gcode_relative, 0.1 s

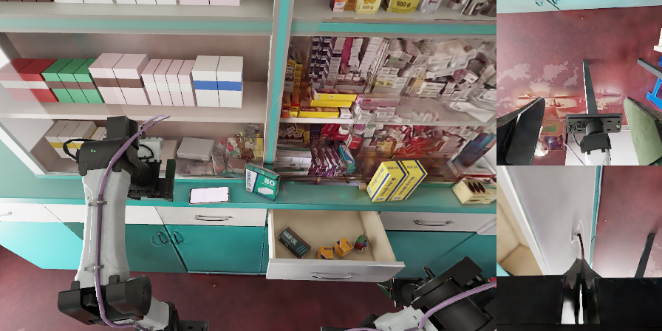R 177 -402 172, 48 4 -87, -87 0 -49, 0. L 276 314 510, 44 -2 -90, -2 -100 1, 87. Camera -100 46 1067, 67 3 -75, 4 -100 0

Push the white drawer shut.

T1 G91 G1 X2.9 Y-0.8 Z-12.7 A0.5 B-1.0 C-0.9 S0.2
